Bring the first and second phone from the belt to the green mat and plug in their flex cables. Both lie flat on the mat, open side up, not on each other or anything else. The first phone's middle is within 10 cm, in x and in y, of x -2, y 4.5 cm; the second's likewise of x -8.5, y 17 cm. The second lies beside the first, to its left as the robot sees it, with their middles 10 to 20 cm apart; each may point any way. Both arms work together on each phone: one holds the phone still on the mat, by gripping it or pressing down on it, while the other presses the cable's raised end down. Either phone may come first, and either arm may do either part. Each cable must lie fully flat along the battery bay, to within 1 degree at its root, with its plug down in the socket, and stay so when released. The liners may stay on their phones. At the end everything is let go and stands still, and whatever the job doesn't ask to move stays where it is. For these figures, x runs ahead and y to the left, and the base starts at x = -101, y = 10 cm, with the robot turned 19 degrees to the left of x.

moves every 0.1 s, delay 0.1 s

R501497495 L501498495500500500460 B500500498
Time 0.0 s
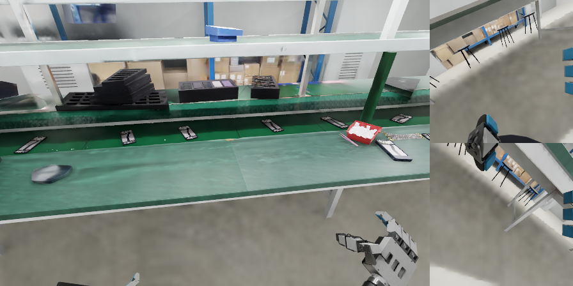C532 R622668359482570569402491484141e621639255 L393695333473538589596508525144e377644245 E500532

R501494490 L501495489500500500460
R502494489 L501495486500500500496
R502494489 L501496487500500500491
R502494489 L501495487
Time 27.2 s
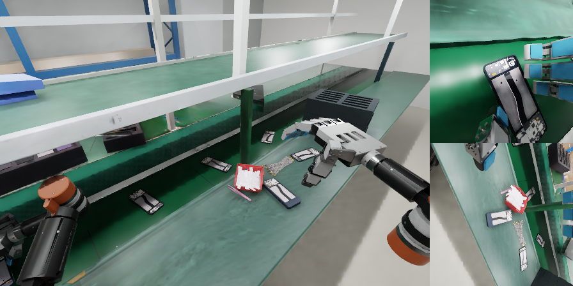C532 R566598370486598516475512404141e655599291 L342657331510598481440491420047e403626291 E500532

L515515547496531493500e495508490
L523516552496534494500e495509489
L534516554495538495500e495509488
L547516556495542495500e494510486
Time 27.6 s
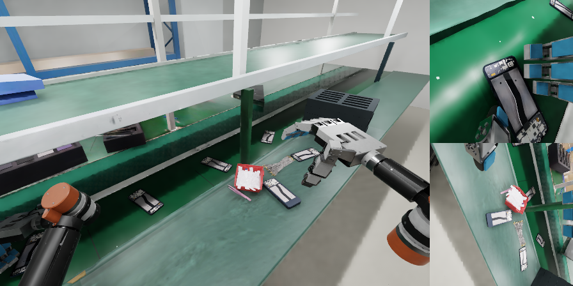C532 R566598370486598516475512404141e655599291 L353664354506595469407494464046e401629287 E500532

L560516552496543496500e493509487
L500500500500500500500 B500500500
L500500500500500500500
L516502520498517499500
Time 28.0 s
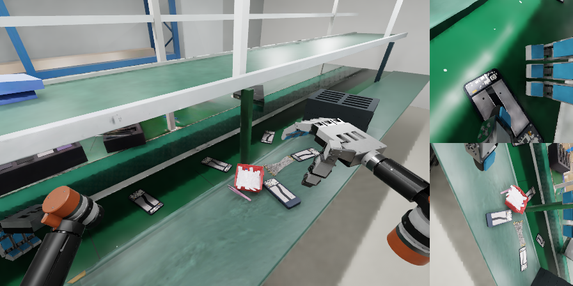C532 R565598371486598516475512404141e655599291 L357664361501595468403494478044e401631285 E500532

L501500502500504500500
Le498501500
hold
hold
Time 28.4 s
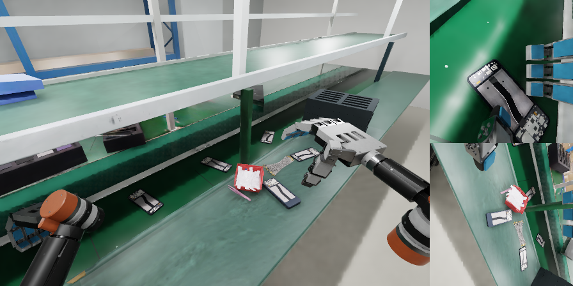C532 R566598370486598516475512404141e655599291 L358664362500595468402494482044e400632284 E500532

hold
L502495499502497501527
L503490499504494503527
L506490498507492505532
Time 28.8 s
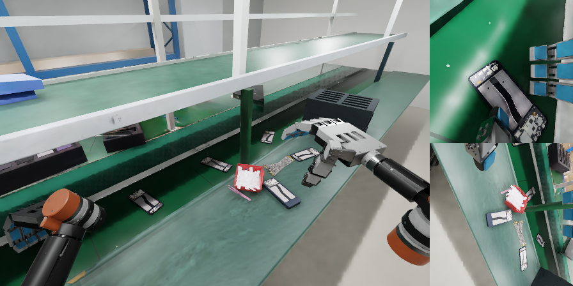C532 R566598370486598516475512404141e655599291 L359662361499596471403493477068e402631285 E500532

L510490496510489506523
L508494497506493504510
L504498499502497502500
L502499499e494497504
